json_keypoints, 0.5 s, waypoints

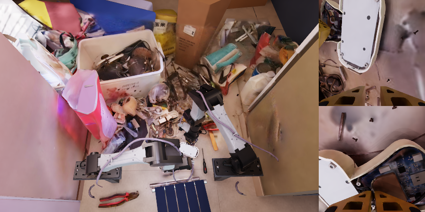R 219 -157 60, -23 11 -97, 65 -73 -24, 2. L 110 -77 101, 46 -31 -83, -83 19 -53, 12. Camera -145 20 1258, 46 1 -89, -2 -100 -2
{"right": {"points": [247.1, -170.0, 175.7, 212.1, -149.3, 62.3, 226.0, -165.0, 57.2]}, "left": {"points": [55.0, -40.6, 201.5, 96.5, -74.3, 92.9, 123.3, -80.6, 109.9]}}

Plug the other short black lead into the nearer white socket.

{"right": {"points": [249.0, -168.4, 174.8, 214.6, -148.2, 61.2, 227.5, -162.8, 56.5]}, "left": {"points": [55.0, -40.6, 201.8, 96.4, -74.2, 93.0, 123.4, -80.5, 110.1]}}
